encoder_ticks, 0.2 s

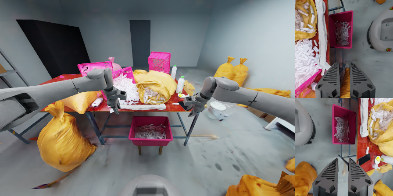R joints 7 -71 -63 -119 -13 -45 70, 578 -311 162, 37 0 -93, 93 0 37, 42. L joints -23 58 76 -108 11 49 -78, 593 255 176, 26 0 -97, -97 0 -26, 42. Base. Camera 47 24 659, 83 0 -55, 0 -100 0
2128,1239,1337,695,1905,1537,2849,42,1784,2706,2917,819,2176,2604,1158,42,0,0,2048

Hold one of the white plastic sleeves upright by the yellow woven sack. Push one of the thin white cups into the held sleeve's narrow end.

2128,1239,1337,695,1905,1537,2849,42,1784,2706,2917,819,2176,2604,1158,42,10,1,2050
